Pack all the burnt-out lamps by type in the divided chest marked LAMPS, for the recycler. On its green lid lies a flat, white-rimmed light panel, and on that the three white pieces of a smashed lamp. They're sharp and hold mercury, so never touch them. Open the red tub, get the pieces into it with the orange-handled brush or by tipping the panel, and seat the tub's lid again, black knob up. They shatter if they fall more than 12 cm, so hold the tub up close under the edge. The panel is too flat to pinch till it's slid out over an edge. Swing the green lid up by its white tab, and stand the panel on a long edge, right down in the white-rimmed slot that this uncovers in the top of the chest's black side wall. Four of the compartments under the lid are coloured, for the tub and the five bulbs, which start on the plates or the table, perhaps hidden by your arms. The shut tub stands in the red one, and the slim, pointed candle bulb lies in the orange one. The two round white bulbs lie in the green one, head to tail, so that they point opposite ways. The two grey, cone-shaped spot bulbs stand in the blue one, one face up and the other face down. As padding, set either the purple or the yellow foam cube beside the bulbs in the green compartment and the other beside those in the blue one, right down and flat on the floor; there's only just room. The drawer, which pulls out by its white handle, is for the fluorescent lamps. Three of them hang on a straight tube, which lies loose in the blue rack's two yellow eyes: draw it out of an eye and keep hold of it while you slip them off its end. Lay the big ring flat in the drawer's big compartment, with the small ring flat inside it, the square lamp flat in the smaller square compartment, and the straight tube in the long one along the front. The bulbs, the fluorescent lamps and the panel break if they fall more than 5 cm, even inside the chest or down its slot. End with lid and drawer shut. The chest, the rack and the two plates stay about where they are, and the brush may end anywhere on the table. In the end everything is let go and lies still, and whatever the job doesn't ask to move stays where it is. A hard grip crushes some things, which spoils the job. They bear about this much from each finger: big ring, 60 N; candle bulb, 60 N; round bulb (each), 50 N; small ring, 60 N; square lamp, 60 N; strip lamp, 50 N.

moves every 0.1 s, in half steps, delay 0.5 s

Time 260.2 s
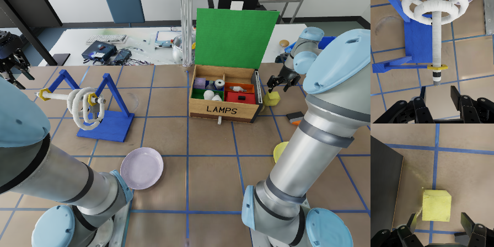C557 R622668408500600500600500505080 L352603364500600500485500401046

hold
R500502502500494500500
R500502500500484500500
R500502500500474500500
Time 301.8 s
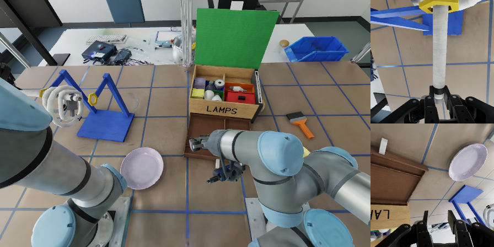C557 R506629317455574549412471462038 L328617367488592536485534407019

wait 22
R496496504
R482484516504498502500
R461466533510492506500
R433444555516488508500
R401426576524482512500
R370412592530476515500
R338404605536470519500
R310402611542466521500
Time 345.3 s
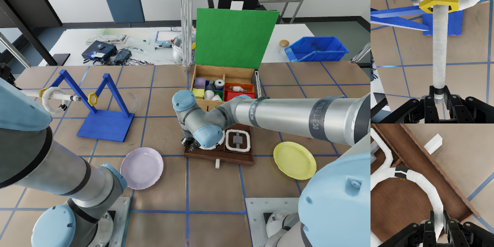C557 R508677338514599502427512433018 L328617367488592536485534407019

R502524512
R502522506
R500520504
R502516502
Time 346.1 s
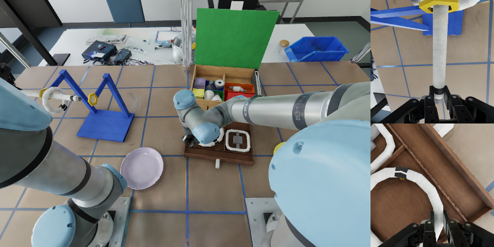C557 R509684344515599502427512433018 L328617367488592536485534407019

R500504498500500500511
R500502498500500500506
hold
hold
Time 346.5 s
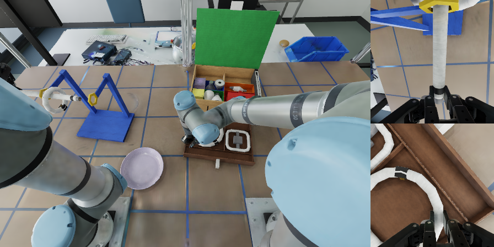C557 R509685344515599502427512433018 L328617367488592536485534407019

hold
hold
hold
hold
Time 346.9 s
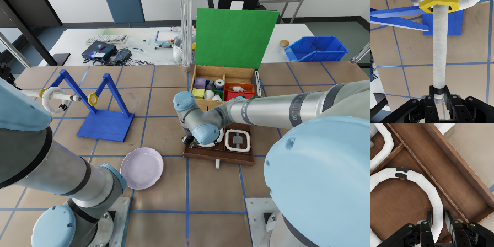C557 R509685344516599502427513433028 L328617367488592536485534407019

hold
R500456500502500502500
R502412500504498502500
R508388494514490510505
R512378492526482518505
R518388486534476523509
R520400482540472527509
R516428486532478521505
R512452490522486514500
R508474494514492508500
R504486496506496504500
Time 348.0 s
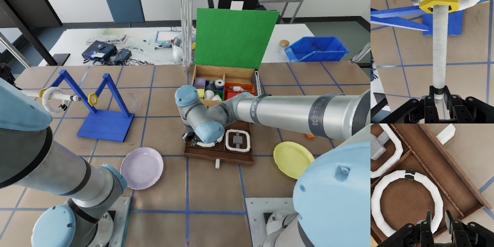C557 R509676344513599505428513432028 L328617367488592536485534407019

R502494498
hold
hold
hold
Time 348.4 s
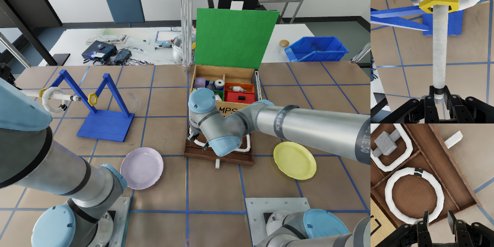C557 R511665342501598521434517427038 L328617367488592536485534407019

hold
hold
R494500506502500500500
R476494518506496504500
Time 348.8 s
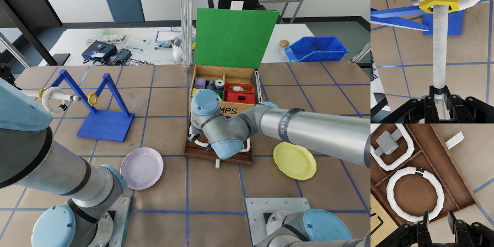C557 R512663341500597523435517426038 L328617367488592536485534407019

R447488539514490508500
R411478562522484512500
R371468580530476517500
R332458593538470523500
R296448600546464527500
R264438598553460531500
R309450573542468525500
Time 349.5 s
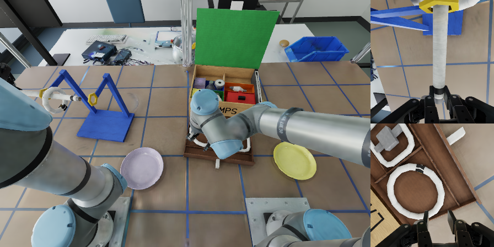C557 R509663343498597525435518426038 L328617367488592536485534407019

R293446562547466529500
R277440546549464531500
R247432532555458537500
R296446520545466529500
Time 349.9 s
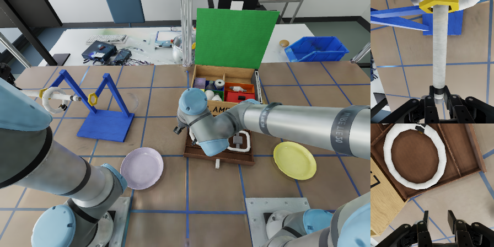C557 R494659353488592536441523423038 L328617367488592536485534407019

R286442500549464533500
R284442478551462535500
R271438456555460539500
R269438434557460543500
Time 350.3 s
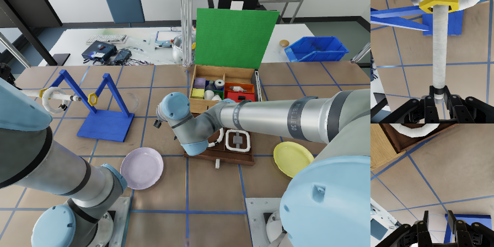C557 R465651363469579552451534420038 L328617367488592536485534407019

R283442416555460543500
R306450401551464541500
R334458395545466539500
R366466398539472533500
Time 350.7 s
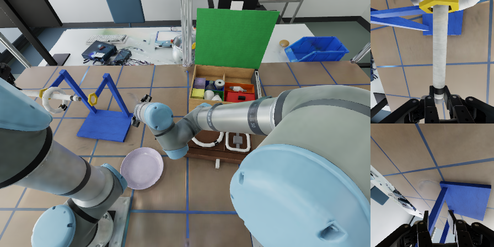C557 R439644364450562561458544421038 L328617367488592536485534407019

R396476410532478527500
R429484431522484522500
R455492455514490514500
R474496472508494508500
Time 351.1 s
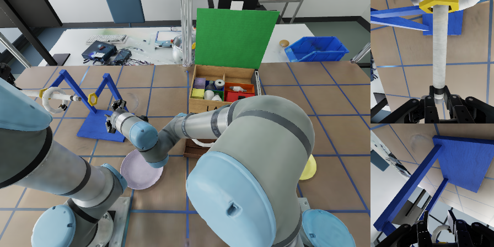C557 R412636356431537562462555425038 L328617367488592536485534407019

R486500484504496504500
R492502492
R496502496
R498502498
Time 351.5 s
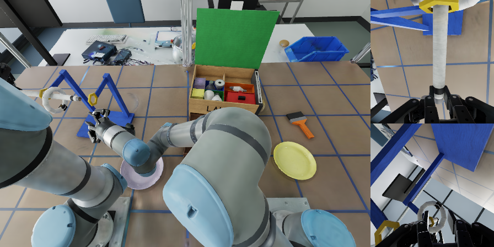C557 R399633345421519559462560430038 L328617367488592536485534407019

hold
hold
R488500502502498502500
R458496513508494506500
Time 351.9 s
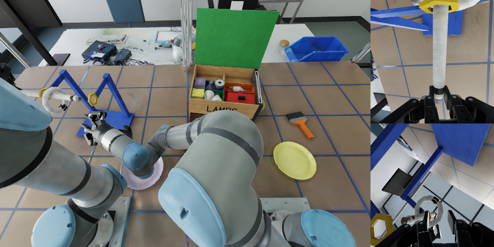C557 R397632343420515558462561431038 L328617367488592536485534407019

R420492523514490510500
R389490530522484516500
R373490532528482520500
R376492528528482520500
R400496520524484516500
R434498513518490512500
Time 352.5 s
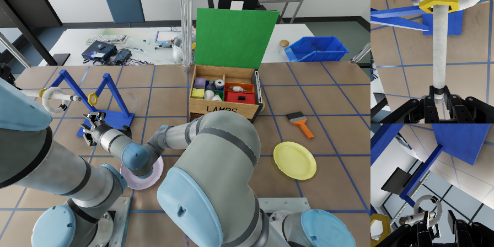C557 R395632343419514557462561431038 L328617367488592536485534407019

R460498507510494506500
R480500504506496504500
R490500502
hold
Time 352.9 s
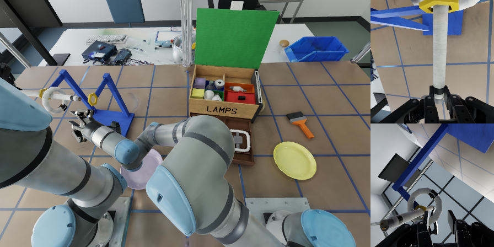C557 R381631347415502552462566435038 L328617367488592536485534407019

hold
hold
hold
hold
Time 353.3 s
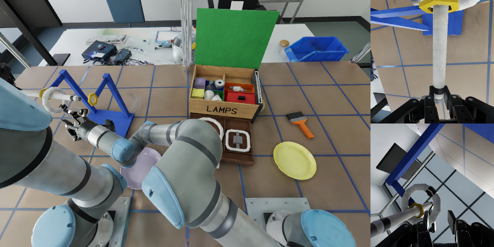C557 R374631348413496549462568437038 L328617367488592536485534407019

hold
hold
hold
R494502508500500500505
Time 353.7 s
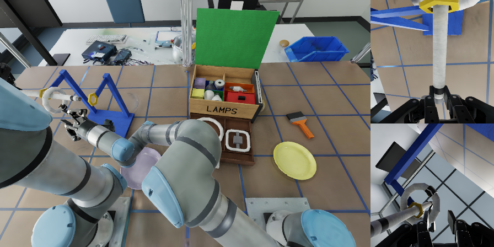C557 R374631348413496548462568437038 L328617367488592536485534407019

R486506518500500500505
R480510526498498498505
R478510524498498498505
R472506522
R466502521
R460498519
R456494519
R464494513
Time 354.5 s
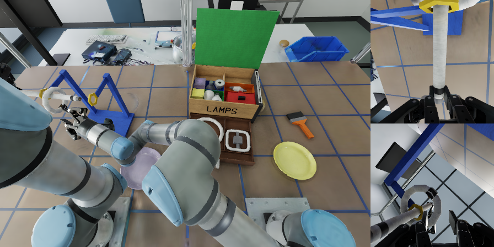C557 R373631349413496548462568437042 L328617367488592536485534407019

R468494511
R472496508
R478498506
R480498504
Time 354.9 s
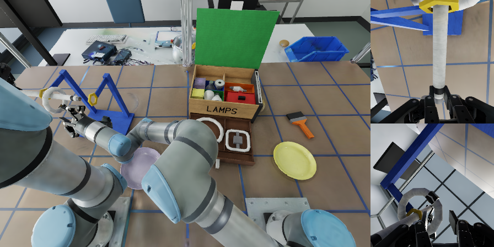C557 R370632352412497548463568437042 L328617367488592536485534407019

R486498502
R490500500
R494500500500500500460
R496500500500500500460
